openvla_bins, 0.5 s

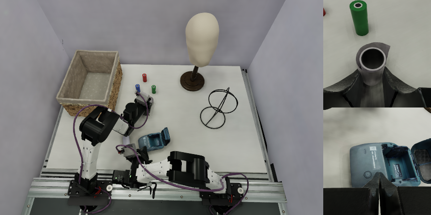R -85 200 966, 5 -74 67, 89 -27 -36, 0. L -74 -28 1140, 48 -64 60, 87 43 -25, 26. Camera 991, 0 -51 -86

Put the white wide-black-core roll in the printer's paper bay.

128 128 128 128 128 128 0 129 115 90 104 125 125 24
